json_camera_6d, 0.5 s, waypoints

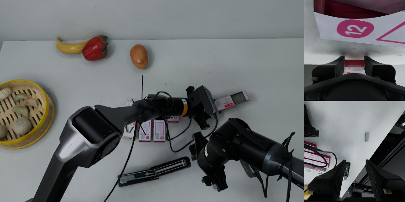R 130 175 713, -10 47 88, 36 84 -41, 53. L 200 21 882, 83 2 55, -27 -86 43, 36. Camera 830, -3 -43 -90
{"right": {"position": [0.130, 0.175, 0.713], "rotation": [0.926, -0.278, 0.253, 0.364, 0.836, -0.411], "gripper": 0.053}, "left": {"position": [0.200, 0.021, 0.882], "rotation": [-0.484, 0.508, 0.712, -0.268, -0.861, 0.432], "gripper": 0.036}}

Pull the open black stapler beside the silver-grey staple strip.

{"right": {"position": [0.080, 0.153, 0.719], "rotation": [0.934, -0.207, 0.292, 0.318, 0.854, -0.412], "gripper": 0.054}, "left": {"position": [0.200, 0.021, 0.882], "rotation": [-0.485, 0.508, 0.712, -0.269, -0.861, 0.432], "gripper": 0.035}}
